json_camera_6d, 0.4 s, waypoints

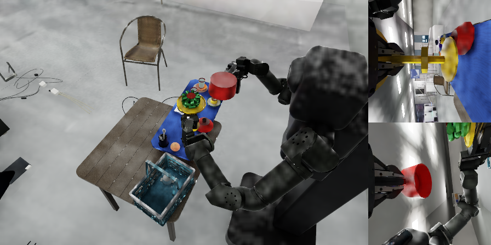R 209 -218 1017, -46 40 -79, 89 26 -39, 21. L 37 -66 1178, 9 -64 76, -100 -7 6, 19. Camera 1192, 0 -66 -75
{"right": {"position": [0.209, -0.218, 1.017], "rotation": [-0.049, 0.881, 0.471, 0.885, 0.257, -0.388], "gripper": 0.021}, "left": {"position": [0.037, -0.066, 1.178], "rotation": [-0.017, 0.762, 0.647, -0.995, -0.073, 0.060], "gripper": 0.019}}

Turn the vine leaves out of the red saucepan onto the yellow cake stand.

{"right": {"position": [0.209, -0.218, 1.017], "rotation": [-0.048, 0.880, 0.472, 0.885, 0.257, -0.389], "gripper": 0.000}, "left": {"position": [-0.034, -0.091, 1.259], "rotation": [0.055, 0.756, 0.652, -0.933, 0.272, -0.237], "gripper": 0.000}}
